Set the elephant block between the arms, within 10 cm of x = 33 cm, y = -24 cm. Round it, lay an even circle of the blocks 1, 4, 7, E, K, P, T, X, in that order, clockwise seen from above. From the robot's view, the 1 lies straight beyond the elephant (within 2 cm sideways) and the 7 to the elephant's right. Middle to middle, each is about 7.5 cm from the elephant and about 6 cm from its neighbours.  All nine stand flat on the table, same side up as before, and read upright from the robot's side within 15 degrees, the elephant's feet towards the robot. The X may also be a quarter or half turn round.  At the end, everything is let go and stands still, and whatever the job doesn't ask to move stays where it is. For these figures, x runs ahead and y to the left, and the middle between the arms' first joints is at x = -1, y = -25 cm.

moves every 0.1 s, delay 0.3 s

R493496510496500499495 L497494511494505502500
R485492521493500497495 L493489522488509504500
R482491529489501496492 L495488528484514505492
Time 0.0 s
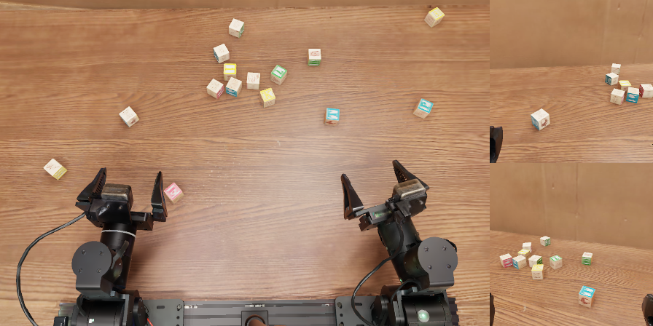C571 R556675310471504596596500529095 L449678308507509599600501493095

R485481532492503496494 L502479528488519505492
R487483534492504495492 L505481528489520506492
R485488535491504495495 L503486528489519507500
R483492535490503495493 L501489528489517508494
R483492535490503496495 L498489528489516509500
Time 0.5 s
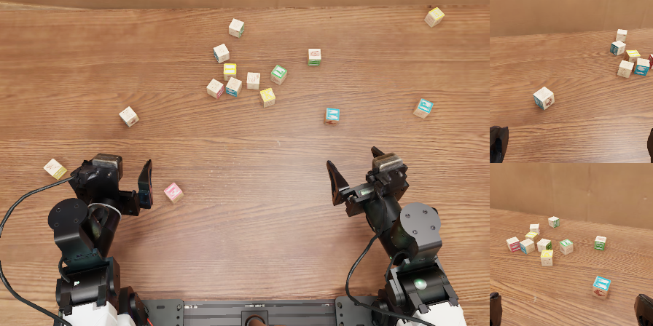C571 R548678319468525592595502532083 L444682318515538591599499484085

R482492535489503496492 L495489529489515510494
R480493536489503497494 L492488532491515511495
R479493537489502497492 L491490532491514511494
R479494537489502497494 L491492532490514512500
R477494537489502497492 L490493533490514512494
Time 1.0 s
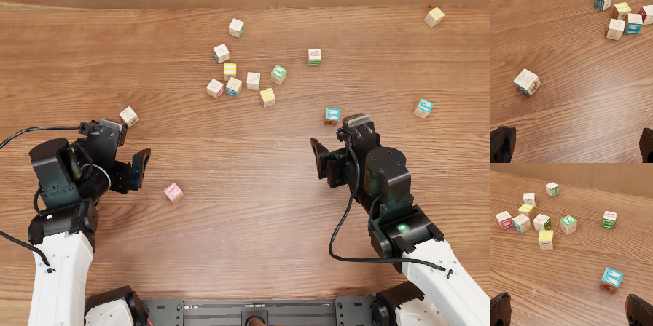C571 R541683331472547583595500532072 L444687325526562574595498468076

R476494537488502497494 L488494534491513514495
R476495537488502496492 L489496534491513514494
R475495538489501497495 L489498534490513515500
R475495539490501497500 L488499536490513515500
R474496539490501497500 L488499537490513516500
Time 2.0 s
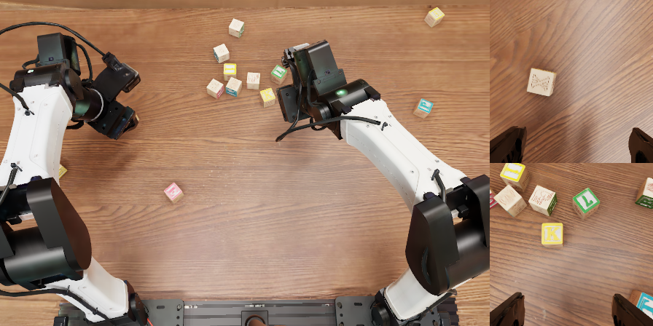C571 R525692357484587547595500532056 L437694346520595524579499439064

R470504537489500498500 L487506534491512518500
R478512524493500499500 L490512522493509513500
R485519511497500501500 L493517510496505508500
R493518498497500500500 L497517500496503504500
R494513498 L499512499497502502500
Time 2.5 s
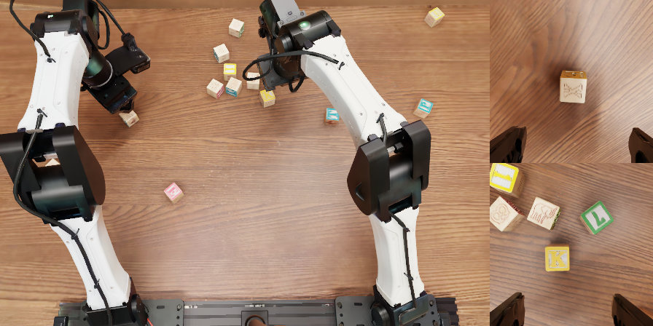C571 R518696369492596528595498532056 L434698356505600506570501429064

R495517496497500500500 L501516496496502501500
R496519495496500500500 L502519495496501501500
R496518496497500500500 L502519496496501500500
R496519496497500500500 L502516499497501500500
R496518496497500500500 L502515500
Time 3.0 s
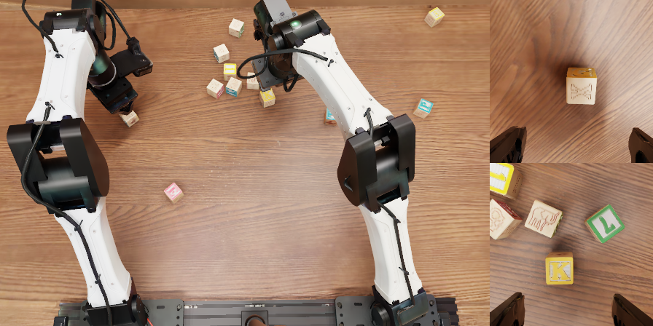C571 R517701369493596525595499532056 L432702356500600501568501427064

R495516496 L502514500
R495516497 L502515500
R495516497 L502514501
R495512498 L502511501
R495509498 L502509501
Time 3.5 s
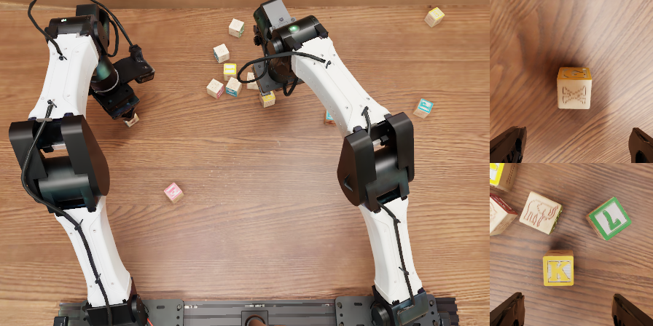C571 R517705368493597524595499532056 L432706354500600498568499427064

R495507498 L502507502
R494506499 L502507502
R495506499 L502507502
R494506499 L502507502
R495506499 L502506501
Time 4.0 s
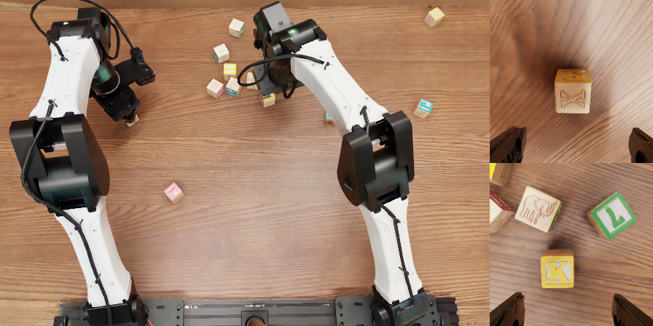C571 R518707368494597523595499532056 L432707354500600498568499427064

R496505499 L502504501
R498503499 L501502501
hold
hold
hold
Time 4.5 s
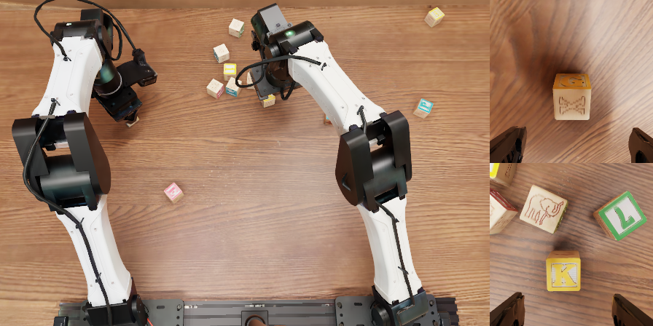C571 R516708368493597522595499532056 L433709354500600497568498426064

hold
R498513502500499500500
R496528504500498499500
R497536501498498499500
R499539497497498498500
R501526498498498498500
R501515499
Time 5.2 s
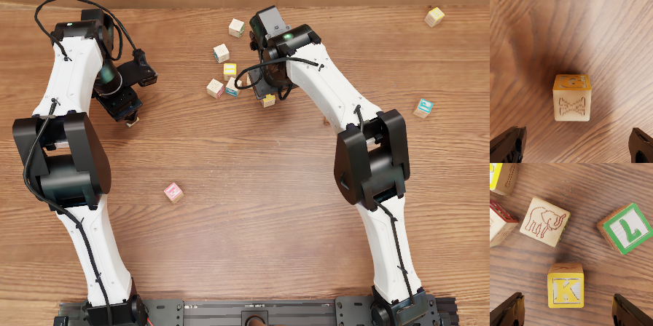C571 R515714370492597524595500532056 L433709354500600498568498426064

R501506500
R501504499
R501504498
R501503499
R501503499
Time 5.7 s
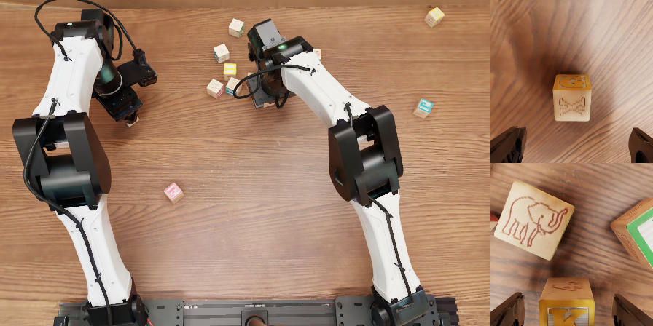C571 R514721370492597522595500533056 L433709354500600498568498426064

R501503499
R501502499499499499462
R501501499499499499461
R501501500500499500482
R500500500500500500489
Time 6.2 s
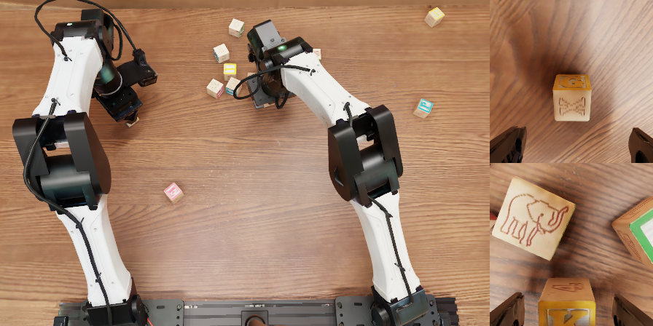C571 R514721369493597522594500533046 L433709354500600498568498426064

R501500500500500500489
R501500500500500500489
R499487503502500501490
R497473506504500502490
R496460508506500503490
R495447512508501504490
R493438509509502505490
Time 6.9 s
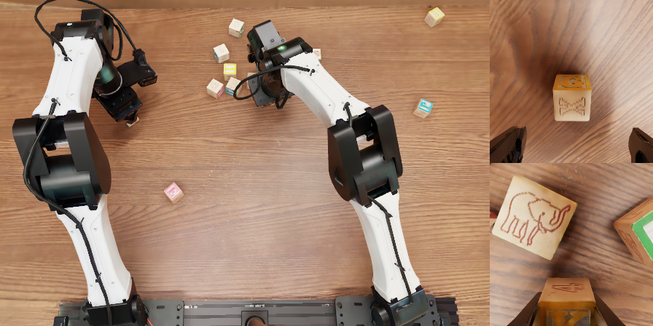C571 R515722369493597521594499534029 L433709354500600498568498426064

R494432503510503505490
R494434490509505505490
R492436481509506505490
R494449470507508505490
R497462466506509504490
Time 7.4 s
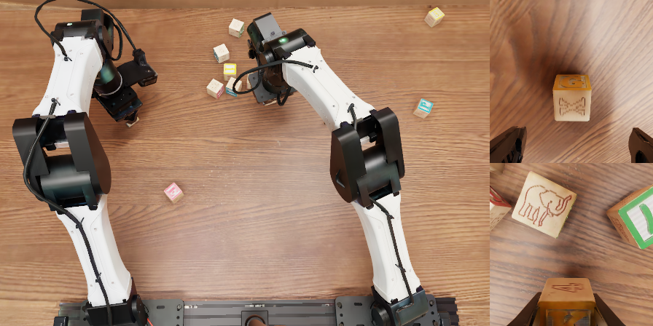C571 R514712367493597521594500534029 L433709354500600498568498426064

R499471465505510503490
R500474465505510502490
R499475466506511503490
R499476466506511503490
R500477466506511503490
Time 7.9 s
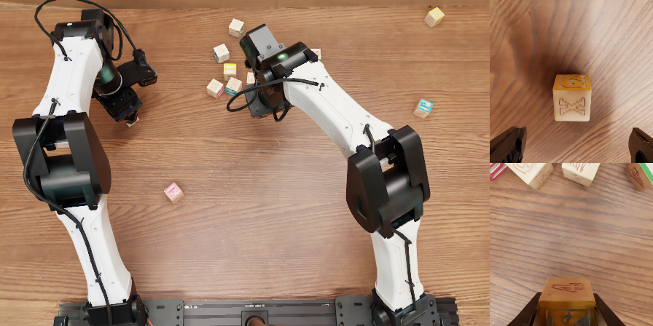C571 R512704352492597522596501529029 L433709354500600498568498426064

R500478467506511503490
R500479467506511503490
R499480467506511504490
R500481467506512504490
R501482467505512504490
